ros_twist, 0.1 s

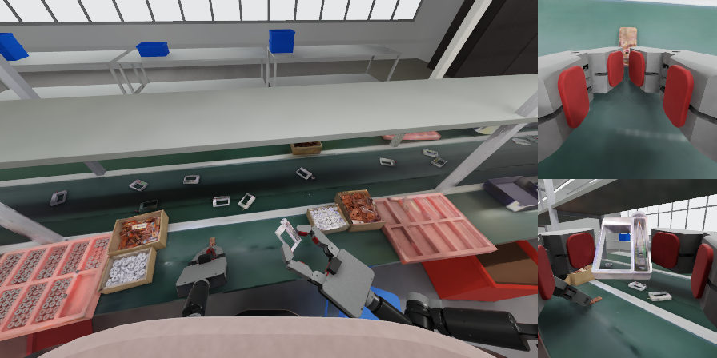R 347 -69 256, 60 79 16, 80 -60 -2, 33. L 396 247 16, 68 19 -70, 25 -97 -3, 16. Base. Camera 80 2 813, 69 -1 -73, 0 -100 1

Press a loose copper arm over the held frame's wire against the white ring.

right_twist: {linear: {x: 0.000, y: 0.000, z: 0.000}, angular: {x: 0.00, y: 0.00, z: 0.00}}
right_gripper: {position: 0.024}
left_twist: {linear: {x: 0.004, y: 0.000, z: 0.000}, angular: {x: 0.00, y: 0.00, z: 0.00}}
left_gripper: {position: 0.016}
cmd_vel: {linear: {x: 0.000, y: 0.000}, angular: {z: 0.00}}
